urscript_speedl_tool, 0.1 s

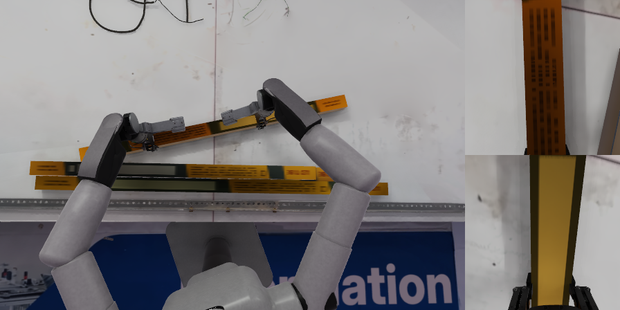R 156 1047 260, 0 100 0, -22 0 98, 44. L -224 1047 176, 11 99 3, 21 1 -98, 43. Camera 1085, 6 99 12, 100 -6 0

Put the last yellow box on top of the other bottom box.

speedl(in_tool([-0.006, 0.014, -0.083, 0.03, 0.00, 0.00]), a=5) # right
rq_move(117) # right
speedl(in_tool([0.014, -0.012, -0.080, -0.04, 0.00, 0.00]), a=5) # left
rq_move(125) # left
